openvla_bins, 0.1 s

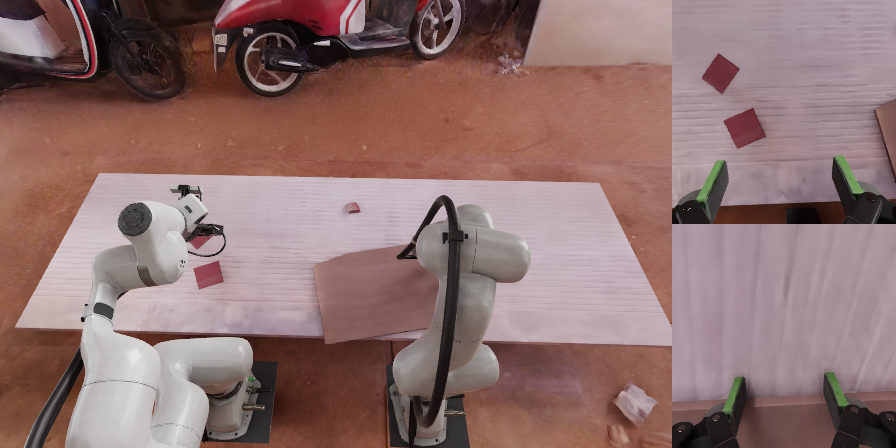R 418 197 1376, 2 55 83, 16 82 -55, 72. L -390 22 1023, 1 9 100, 100 2 -1, 91. Camera 1254, 0 -56 -83

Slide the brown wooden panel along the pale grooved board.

123 131 126 128 129 129 202 128 128 128 128 128 128 255
